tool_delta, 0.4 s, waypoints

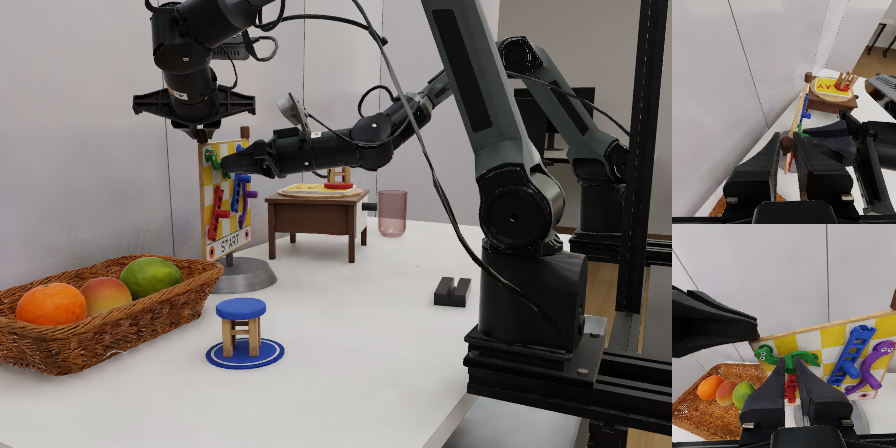R -161 80 961, -98 15 15, 18 21 96, 12. L -199 26 926, -8 49 87, 100 0 9, 16. Camera 282, 0 18 98, 100 0 0

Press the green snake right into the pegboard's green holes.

R501498508493497499488 L500500500500500500484
